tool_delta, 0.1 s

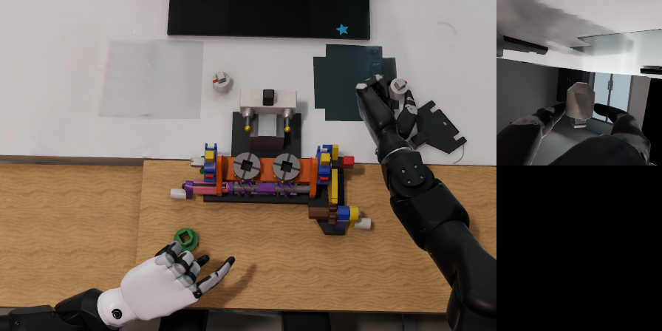R 254 1054 529, 58 31 75, -81 10 58, 29, tips 10 91 163, 10 143 177, -5 100 117, -19 108 113, -38 117 111. L -49 986 218, 69 40 60, 62 -75 -21, 52, tips 9 94 159, 11 167 162, 26 112 111, 34 109 111, 57 108 108. Camera 1117, 0 94 35, 100 0 0

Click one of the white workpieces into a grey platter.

R498499501501499500483i500500500m500500500 L498498500500499500497t500500500i500501500m500500500
